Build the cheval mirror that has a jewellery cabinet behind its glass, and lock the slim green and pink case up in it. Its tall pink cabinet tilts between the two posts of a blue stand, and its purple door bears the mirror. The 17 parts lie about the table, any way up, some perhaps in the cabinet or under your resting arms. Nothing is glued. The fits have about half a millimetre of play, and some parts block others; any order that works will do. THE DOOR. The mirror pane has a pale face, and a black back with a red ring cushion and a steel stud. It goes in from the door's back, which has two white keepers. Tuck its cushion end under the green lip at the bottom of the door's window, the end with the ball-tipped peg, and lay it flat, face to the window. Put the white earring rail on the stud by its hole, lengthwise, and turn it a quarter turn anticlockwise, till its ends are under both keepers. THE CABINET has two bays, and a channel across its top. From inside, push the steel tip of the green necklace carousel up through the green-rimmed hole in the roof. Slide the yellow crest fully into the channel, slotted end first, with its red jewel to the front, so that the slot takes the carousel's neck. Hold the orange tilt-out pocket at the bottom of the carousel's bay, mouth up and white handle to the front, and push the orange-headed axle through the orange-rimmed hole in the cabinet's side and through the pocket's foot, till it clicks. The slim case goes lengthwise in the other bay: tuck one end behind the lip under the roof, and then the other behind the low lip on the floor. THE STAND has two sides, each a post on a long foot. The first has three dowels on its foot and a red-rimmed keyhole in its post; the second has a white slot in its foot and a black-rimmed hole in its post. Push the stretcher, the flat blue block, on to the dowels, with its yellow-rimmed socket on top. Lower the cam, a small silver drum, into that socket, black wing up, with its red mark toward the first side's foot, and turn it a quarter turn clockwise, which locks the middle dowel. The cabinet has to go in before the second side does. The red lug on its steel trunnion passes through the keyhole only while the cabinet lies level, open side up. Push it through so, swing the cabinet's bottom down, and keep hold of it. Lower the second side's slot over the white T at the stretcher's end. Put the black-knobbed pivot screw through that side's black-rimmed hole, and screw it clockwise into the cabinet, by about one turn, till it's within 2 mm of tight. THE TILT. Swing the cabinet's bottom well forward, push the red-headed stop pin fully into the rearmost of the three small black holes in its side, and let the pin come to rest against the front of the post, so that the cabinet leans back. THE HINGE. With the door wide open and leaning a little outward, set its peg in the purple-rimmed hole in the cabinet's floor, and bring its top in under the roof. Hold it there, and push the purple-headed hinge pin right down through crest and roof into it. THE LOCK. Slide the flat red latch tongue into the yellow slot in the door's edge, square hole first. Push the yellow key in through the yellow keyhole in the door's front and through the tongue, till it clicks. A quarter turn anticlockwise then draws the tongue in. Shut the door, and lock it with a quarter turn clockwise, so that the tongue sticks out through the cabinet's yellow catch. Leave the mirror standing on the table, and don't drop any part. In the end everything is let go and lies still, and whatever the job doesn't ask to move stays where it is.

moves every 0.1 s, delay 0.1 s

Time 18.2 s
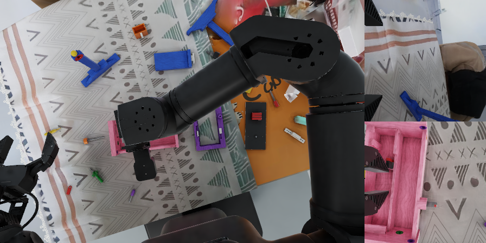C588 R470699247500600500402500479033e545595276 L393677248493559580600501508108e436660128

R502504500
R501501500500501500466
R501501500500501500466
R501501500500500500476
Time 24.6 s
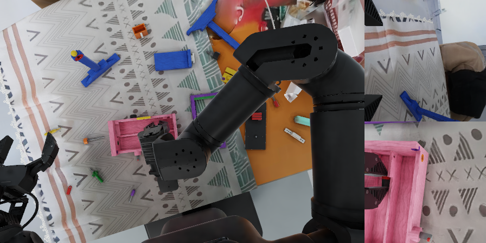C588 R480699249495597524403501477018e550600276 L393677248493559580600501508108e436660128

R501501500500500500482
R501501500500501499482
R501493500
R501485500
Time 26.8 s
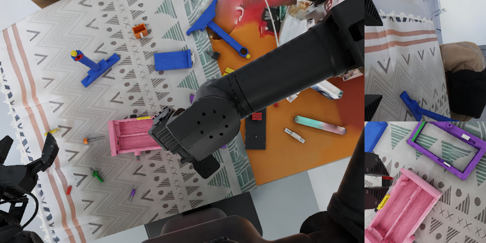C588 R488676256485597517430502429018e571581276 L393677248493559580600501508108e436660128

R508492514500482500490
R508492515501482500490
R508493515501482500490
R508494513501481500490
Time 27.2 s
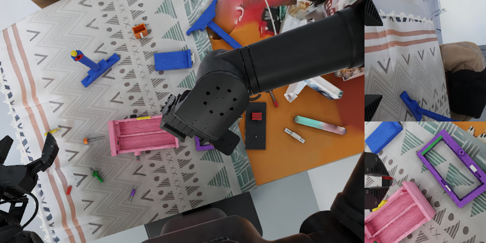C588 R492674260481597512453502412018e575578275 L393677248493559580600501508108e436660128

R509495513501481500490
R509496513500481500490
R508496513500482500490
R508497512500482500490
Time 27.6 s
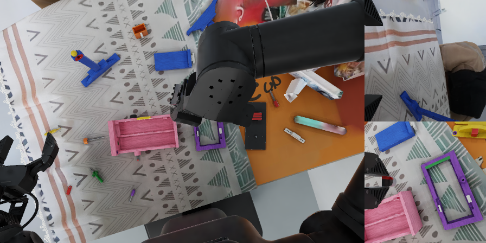C588 R496673265479597507481503402018e577578275 L393677248493559580600501508108e436660128

R508498511500481500490e505514501
R508499511500481500490e506515501
R507500508500482500490
R508501508500481500490
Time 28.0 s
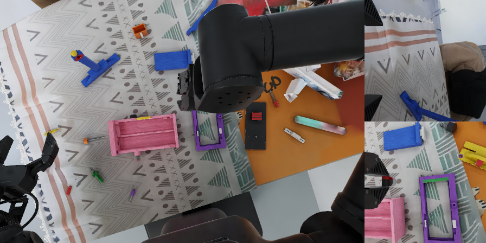C588 R500673270479598501509503400018e580582275 L393677248493559580600501508108e436660128

R509502508500481500490
R510503507500481500490e516491494
R510505506500480500490e515485493
R514506510501480499490
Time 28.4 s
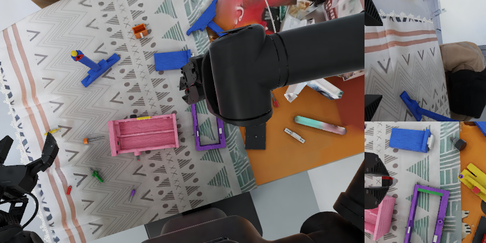C588 R503674274479598495537503407018e585582273 L393677248493559580600501508108e436660128

R514507509500481499490
R514508509500481498490
R514508510500481498490
R513509511500482499490
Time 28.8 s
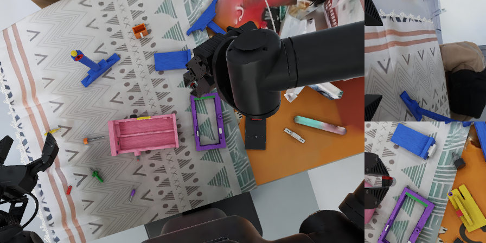C588 R508676277482598489563503423018e589579271 L393677248493559580600501508108e436660128

R513510512500482499490
R513512511500482499490
R512513511500482499490
R512515511499481499490
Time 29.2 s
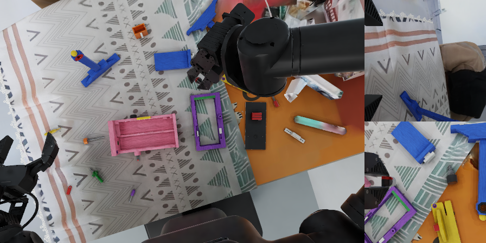C588 R512681282487598485582503443018e591580270 L393677248493559580600501508108e436660128

R512518511499481499490
R513522510500482499490
R512524509500481499490
R510531507499485499490
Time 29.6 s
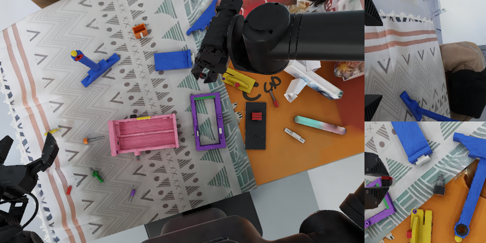C588 R517688286492598482595502469018e590582271 L393677248493559580600501508108e436660128

R507536506499490499490e479504509
R505525501499495499490e481496506
R504514501
R500511502
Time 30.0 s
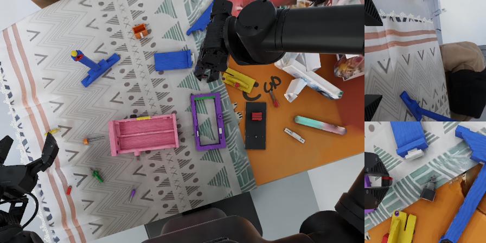C588 R518698288494598481597502477018e584584273 L393677248493559580600501508108e436660128

R500509499500499500514
R500504498500499500512e493495501
R500501499500500500510e494494501
hold
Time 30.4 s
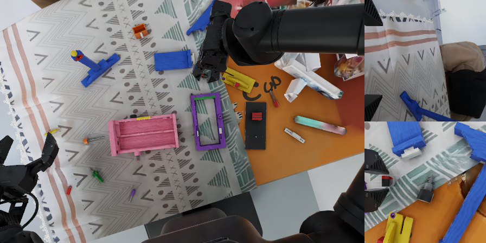C588 R518701288494598481597502478028e583584274 L393677248493559580600501508108e436660128

hold
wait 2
R500491501
R500482503
R501470506
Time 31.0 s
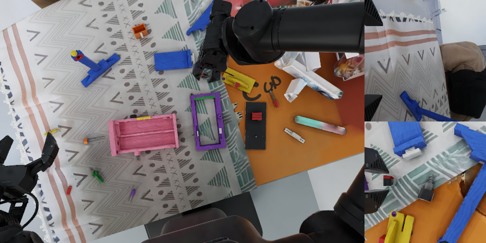C588 R519698288495598481597501478029e583581273 L393677248493559580600501508108e436660128

R501463508e504475494
R500476507e500481496
R501492505
hold
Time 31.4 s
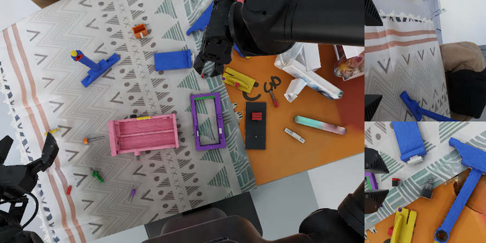C588 R519688290494598481597502477029e584575272 L393677248493559580600501508108e436660128

hold
hold
R490493490500507500500
R480487480499514500500
R483488484500510501500
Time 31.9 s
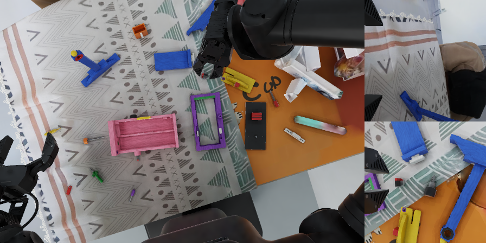C588 R516686286492598481594501467029e584574272 L393677248493559580600501508108e436660128

R482490484500510501500
R478491479499516500500
R483493484500509500500
R484494484500509501500
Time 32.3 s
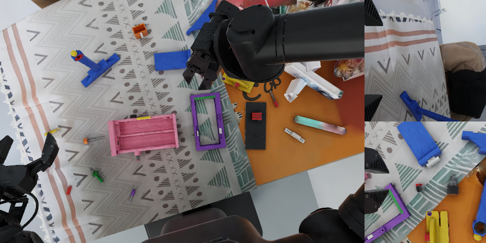C588 R509683279489598482588501453029e581571271 L393677248493559580600501508108e436660128

R478495480500516501500
R484496484500509500500
R484497483500509500500
R479498480499516501500
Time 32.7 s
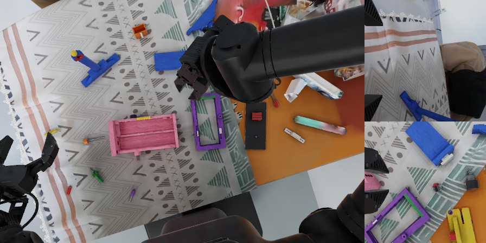C588 R502682273485598484577502436029e577570272 L393677248493559580600501508108e436660128

R473498472499516501500
R473499473499517501500
R473501472499517501500
R473502473499517501500
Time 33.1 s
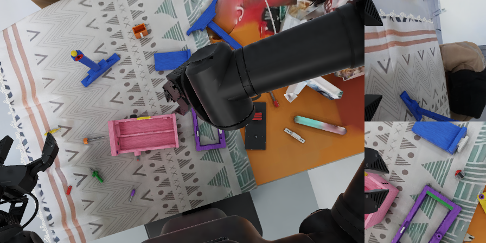C588 R492682262480597488557502418029e568573274 L393677248493559580600501508108e436660128

R472503473499517501500
R472504474499517501500
R483503483499509500500
R485505486499509500500
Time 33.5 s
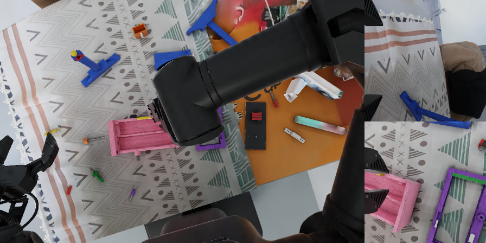C588 R483684253477597492538501408029e558579276 L393677248493559580600501508108e436660128

R483506486499512501500
R483506483498511501500
R487506487499509500500
R490507490500507500500e490514501
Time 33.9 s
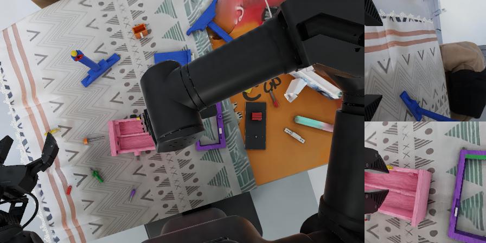C588 R476686247475597495523500403029e552582276 L393677248493559580600501508108e436660128

R492507492500505500500e494514501
R493505492498504500500
R493503494499504501500
R494503496500504501500
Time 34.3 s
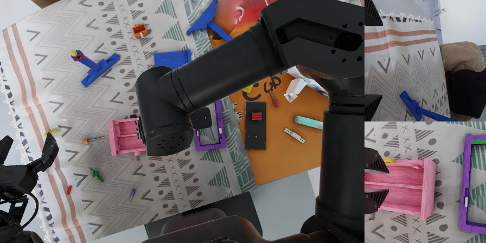C588 R474688245474597496516500401029e549586276 L393677248493559580600501508108e436660128

R496504495
R496504495499503500500
R496504496499504500500
R498503498
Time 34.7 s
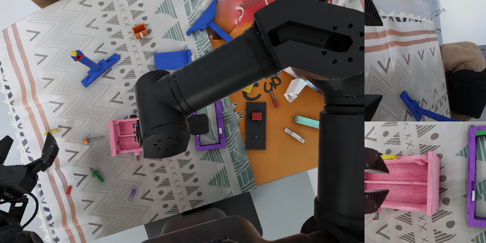C588 R472689242474597497512500401029e548587276 L393677248493559580600501508108e436660128

hold
Re501506500
Re501506500
hold
